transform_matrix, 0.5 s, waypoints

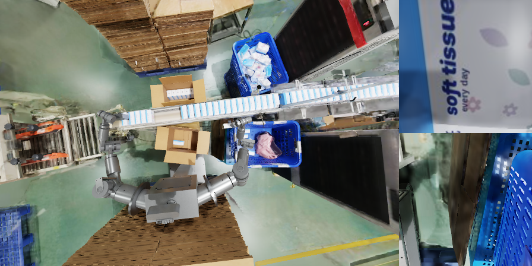R 425 -529 372, 2 2 -100, 0 -100 -2, 77. L 614 545 385, 1 0 -100, 1 -100 0, 57. Camera 336 -214 1592, 4 -1 -100, -10 -99 0
right matrix: 1.000 0.002 0.017 0.425 0.002 -1.000 0.021 -0.529 0.017 -0.021 -1.000 0.372; gripper: 0.077
left matrix: 1.000 0.009 0.007 0.614 0.009 -1.000 0.004 0.545 0.007 -0.004 -1.000 0.385; gripper: 0.057

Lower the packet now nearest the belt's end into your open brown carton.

left matrix: 1.000 0.010 0.005 0.609 0.010 -1.000 -0.003 0.546 0.005 0.003 -1.000 0.415; gripper: 0.046
